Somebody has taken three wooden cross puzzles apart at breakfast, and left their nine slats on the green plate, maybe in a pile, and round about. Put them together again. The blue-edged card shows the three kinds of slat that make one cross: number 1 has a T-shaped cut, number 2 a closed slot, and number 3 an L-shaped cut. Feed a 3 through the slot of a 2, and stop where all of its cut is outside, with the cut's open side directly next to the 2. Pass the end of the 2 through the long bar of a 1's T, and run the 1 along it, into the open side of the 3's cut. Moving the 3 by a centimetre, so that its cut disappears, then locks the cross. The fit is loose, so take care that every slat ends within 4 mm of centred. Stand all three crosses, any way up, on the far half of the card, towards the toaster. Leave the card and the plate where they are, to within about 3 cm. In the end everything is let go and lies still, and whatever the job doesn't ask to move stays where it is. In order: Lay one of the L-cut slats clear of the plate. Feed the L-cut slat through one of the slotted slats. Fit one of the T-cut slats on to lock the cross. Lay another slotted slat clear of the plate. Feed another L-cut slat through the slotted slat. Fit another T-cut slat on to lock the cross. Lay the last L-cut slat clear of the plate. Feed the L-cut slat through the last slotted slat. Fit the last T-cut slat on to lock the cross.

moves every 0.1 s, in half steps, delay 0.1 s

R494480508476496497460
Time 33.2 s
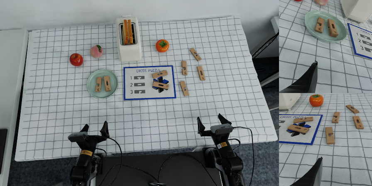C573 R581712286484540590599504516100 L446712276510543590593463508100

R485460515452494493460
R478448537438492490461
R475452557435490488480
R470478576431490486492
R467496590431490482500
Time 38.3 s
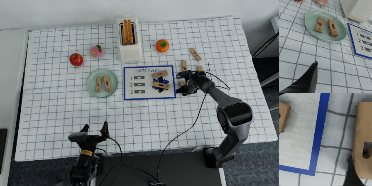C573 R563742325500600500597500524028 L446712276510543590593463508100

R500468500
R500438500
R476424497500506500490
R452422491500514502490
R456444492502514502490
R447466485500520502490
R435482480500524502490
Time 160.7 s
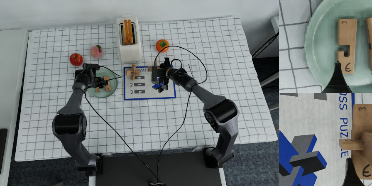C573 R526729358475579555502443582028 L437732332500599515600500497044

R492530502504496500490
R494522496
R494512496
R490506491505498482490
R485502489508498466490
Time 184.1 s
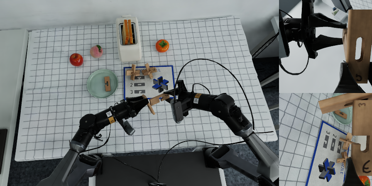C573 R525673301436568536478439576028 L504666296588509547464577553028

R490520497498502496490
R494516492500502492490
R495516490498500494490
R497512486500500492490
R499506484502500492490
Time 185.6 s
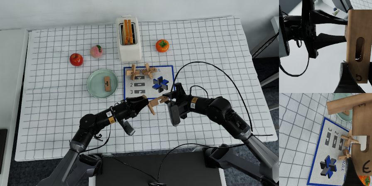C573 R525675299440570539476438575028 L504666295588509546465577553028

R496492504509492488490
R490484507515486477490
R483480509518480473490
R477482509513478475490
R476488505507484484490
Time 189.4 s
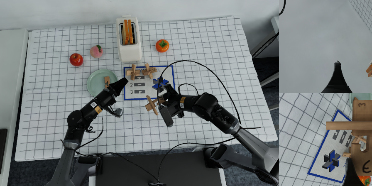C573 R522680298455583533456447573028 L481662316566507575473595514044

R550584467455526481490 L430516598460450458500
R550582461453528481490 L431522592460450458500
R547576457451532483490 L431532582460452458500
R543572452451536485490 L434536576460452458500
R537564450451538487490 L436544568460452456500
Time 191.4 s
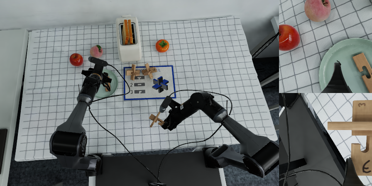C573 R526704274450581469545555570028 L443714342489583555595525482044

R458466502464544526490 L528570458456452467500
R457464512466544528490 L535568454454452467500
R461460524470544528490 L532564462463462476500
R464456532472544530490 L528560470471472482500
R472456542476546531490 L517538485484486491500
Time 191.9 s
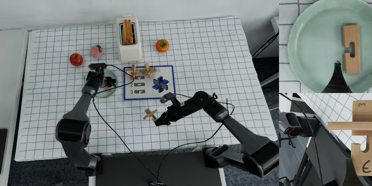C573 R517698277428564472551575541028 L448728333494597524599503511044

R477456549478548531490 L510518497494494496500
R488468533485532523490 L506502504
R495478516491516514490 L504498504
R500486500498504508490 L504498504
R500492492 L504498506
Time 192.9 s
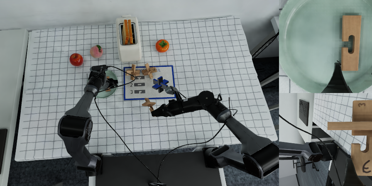C573 R513692285414550486547586520028 L450732331496598519599501515044

R500498494
R500498496
hold
hold
hold
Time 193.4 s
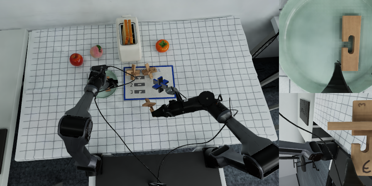C573 R513692285414549485546586520028 L450732331496598519599501515044

hold
hold
L500514502
L502526502502500498500
L502532502
L502534498504500498500
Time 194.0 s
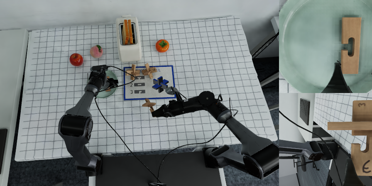C573 R513692285414549485546586520028 L450734332497598521599500515044

L500526494
L498524494
L498522494
L498524492
L498526492
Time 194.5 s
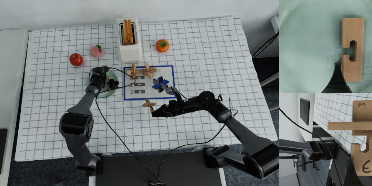C573 R513692285414549485546586520028 L450738333497597523599499515044

L498524492
L498518492
L498512492
L498510492
L499508490
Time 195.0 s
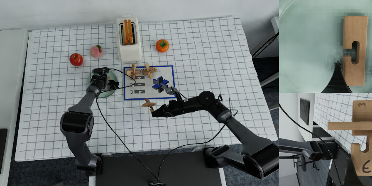C573 R513692285414549485546586520028 L451740333498597523599499515044

L498506492
L498504496
hold
hold
hold
L500500500500498500460
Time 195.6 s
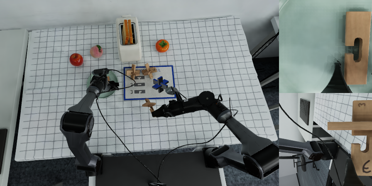C573 R513692285414549485546586520028 L450741332497598522599499515044

L500500500500498500460
L500500500500500500469
L500500500500500500472
L500500500500502500472
L500500500500502500472
L500468500
L500436500
L517406491502506496490
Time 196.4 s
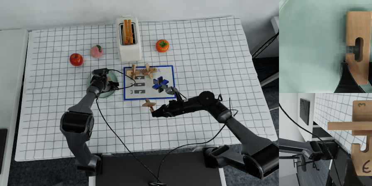C573 R513692285414549485546586520028 L450740332497598522599499516028

L533386486506512492490
L564384468513524483490
L587386453519534477490
L598392437522542473490
L598400425522544473490
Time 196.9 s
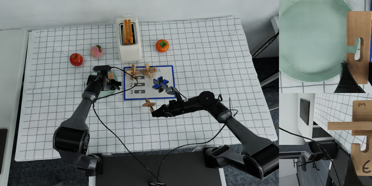C573 R513692285414549485546586520028 L459720327508595529600491502028

L595402417524544473490
L591404411526546473490
L586404405528546474490
L582406400530546472490
L576408392534546472490
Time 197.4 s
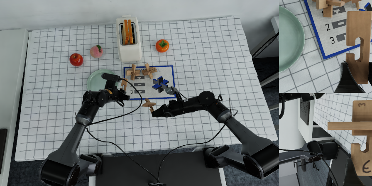C573 R513692285414549485546586520028 L477701310535586538592476469028

L572410388536546470490
L565412383538548470490
L559414381540546468490
L551448419534536474490
L545484456525526479490
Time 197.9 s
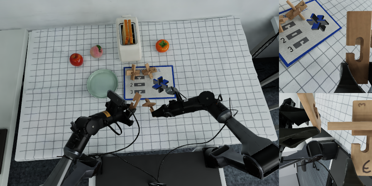C573 R513692285414549485546586520028 L490685287563567541571472436028

L529498490515514487490
L516494499508506492490
L508488500506502494490
L506490500
L504492500
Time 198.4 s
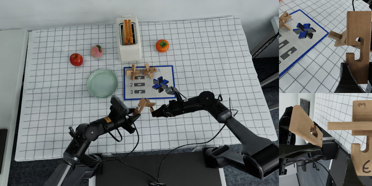C573 R513692285414549485546586520028 L494685284570559540564474428028

L504490500
L502492500
L502494500
L500496500
hold
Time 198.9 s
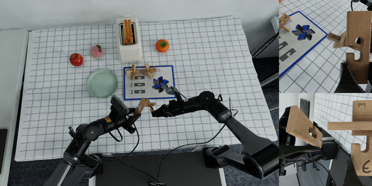C573 R513692285414549485546586520028 L495685284571558540563474427028

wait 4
L500512508504504496490
L501524518510508493490
L503528520508508494490
L505524520504506496490
L505522516
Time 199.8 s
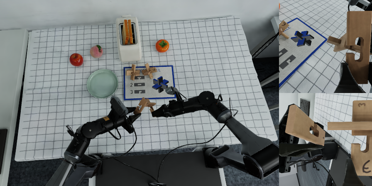C573 R513692285414549485546586520028 L495686286575553541559476423028

L507522512
L510516509
L512514507
L512508507
L512502507
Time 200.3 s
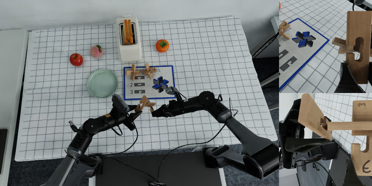C573 R513692285414549485546586520028 L496689288574552541559476423028

L512496509
L514490509
L514488509
L516490507
L510496507506510506490
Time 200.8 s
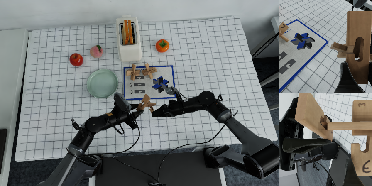C573 R513692285414549485546586520028 L498687290575552541559475423028

L504504508515520511490
L502508508523528513490
L502506506525532513490
L504508504523532513490
L504510504521530515490
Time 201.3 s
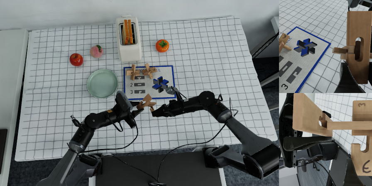C573 R514692285414549485546586519028 L498687292576552539550490414028

L506510500511522511490
L506508498504514506490
L504508498498508504490
L504510496496506502490
L504510496496504502490
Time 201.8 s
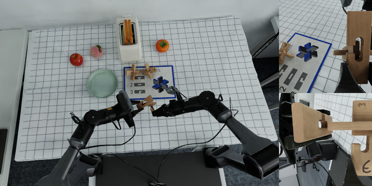C573 R514692285414549486547586519028 L498687293577552536542501409028

L504510496496504502490
L502508496
L502508498
R498498498 L500508498
R498498498 L500506498
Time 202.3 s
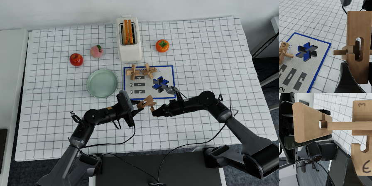C573 R514692285414550486547586520028 L498687293577553535541500409028

R498498498 L500504498
R498498496 L500504498
R498498498
R498498498 L490494493
R498496498 L480486491500500498490
R498496498 L477496483484484491490
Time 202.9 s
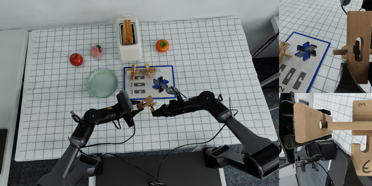C573 R514693285415550486547586520028 L498688292577554534540499409028

L479502479469466484490
R502500504 L485504481463458480490
R506506508 L489498489465456480490
R506506508 L496496498481470487490
R506506506 L500500502492480494490
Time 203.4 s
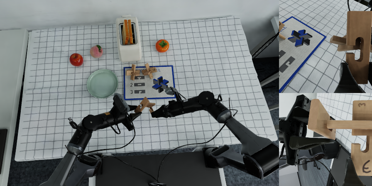C573 R513691284414548484545587520028 L496689288576555535554476420028

R504504506 L504500508500488498490
R502502504 L505498510502492498490
L503492510502494498490
L505486512
L507482512
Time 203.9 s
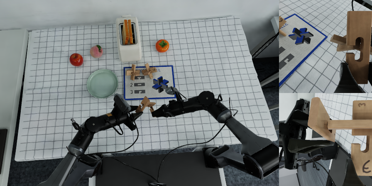C573 R513692285414549485546586520028 L497690288575555538558474423028

L509478513
L511474513504496496490
R498498496 L515472511504496496490
R498498496 L509476511514506501490
L503482512522516503490
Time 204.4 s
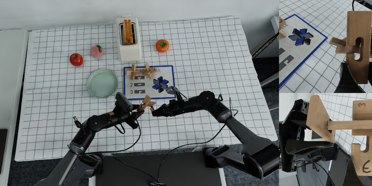C573 R514692285414550486547586520028 L498689289574556538559474423028

R498500496 L501484512530526506490
R498498494 L503484510532528506490
R498498494 L503486510532528508490
R498500494 L503488510529526510490
R498500494 L504488508520518505490
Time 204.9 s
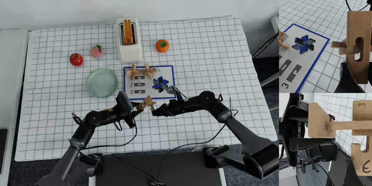C573 R514692286414550487547586520028 L498690292576556535546493411028

R498500494 L506488502510510501490
L504490500
L504490500
L502490502
L502492502
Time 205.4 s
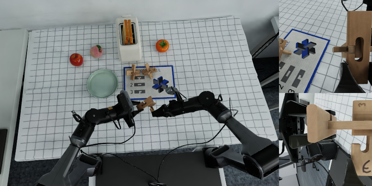C573 R514692285414550485546586520028 L498689292576555533540499408028

L502492502
L502494502
L500494502
L500496502
R502502504 L500496502
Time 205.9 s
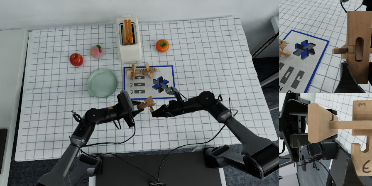C573 R513692284414549485546587520028 L498689292577555532540498408028

R502502504 L500496502
R502502504 L500496502
R502502504 L500496502
R502502504 L500496502
R502502504 L500496502
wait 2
L502498500498496506490
L504498500493492514490
L502500498491494522490
L500502496488496527490
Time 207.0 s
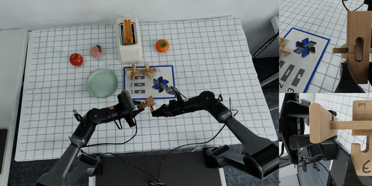C573 R513692285414549485546587520028 L499688292574559533542498409028

L498506496488500529490
L496510496486500529490
L496510496489500519490
L496510496493500512490
L496510498496500506490
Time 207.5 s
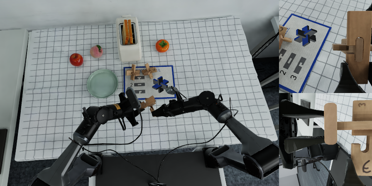C573 R513692285414549485546587520028 L499688292564571529543499410028

L498510498
L498508498
L498508498
L498506500
L498504500
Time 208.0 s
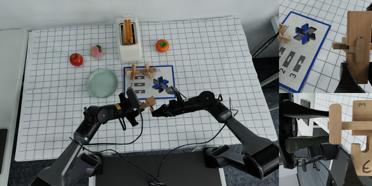C573 R513692285414549485546587520028 L498689292562573529543499410028

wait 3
L502506502
L506510502500500504490
L508514502
L508514502
L506510502
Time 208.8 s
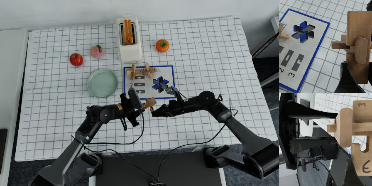C573 R513692285414549485546587520028 L499690291561574527542498409028

L504506500
L502506498
L502508498
L502508498
L500508498
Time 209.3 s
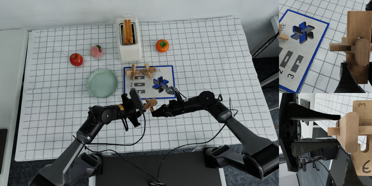C573 R513692285414549485546587520028 L500691291561574527542499409028

L500506498
L498506500
L498504500
L498504500
L498504502
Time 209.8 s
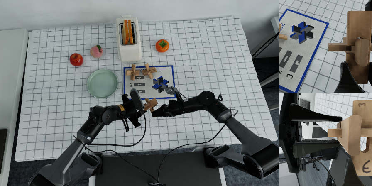C573 R513692285414549485546587520028 L501691291561575527542499409028

L498504502
hold
hold
hold
hold
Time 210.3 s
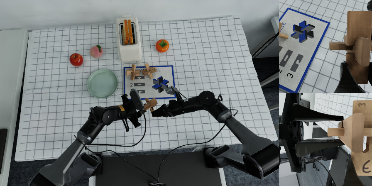C573 R513692285414549485546586520028 L500692291561575528543499410028

L502502498500502496490
L504508498
L504508500
L502506504
L502504506498500500490
L502504508496500502490
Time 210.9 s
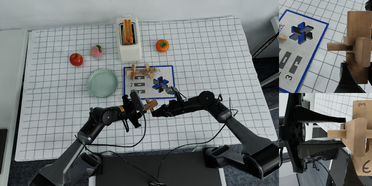C573 R513692285414549485546586520028 L501693290562573528542499409028

L502506504
L502506500
L500506496
L500508494
L500508492
L499510490
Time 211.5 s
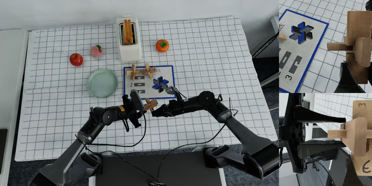C573 R513692285414549486546586520028 L501693291562574528542499409028

L502510494
L506512500
L508512502
L506512502
L504512502
